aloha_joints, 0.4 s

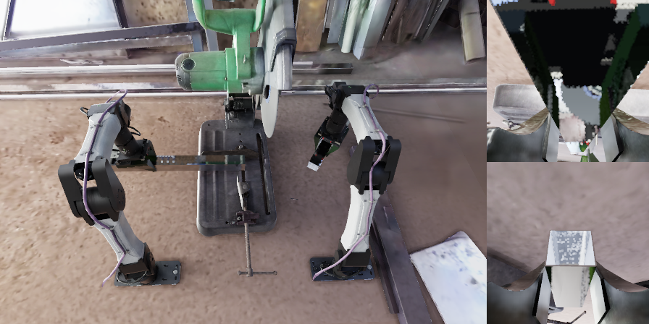R joints -1 128 118 -82 0 34, 397 -295 97, -3 0 -100, -57 -82 2, 39. L joints 9 109 95 -81 5 -82, 334 313 121, -8 -11 -99, 100 2 -8, 39. Camera -121 23 910, 50 -2 -86, -3 -100 1
[0.155, 1.906, 1.650, -1.415, 0.093, -1.432, 0.45, -0.014, 2.230, 2.061, -1.430, 0.004, 0.599, 0.45]

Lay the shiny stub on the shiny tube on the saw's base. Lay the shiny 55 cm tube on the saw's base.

[-0.058, 1.804, 1.618, -1.374, 0.180, -1.692, 0.00, -0.020, 2.138, 2.065, -1.512, -0.001, 0.894, 0.00]
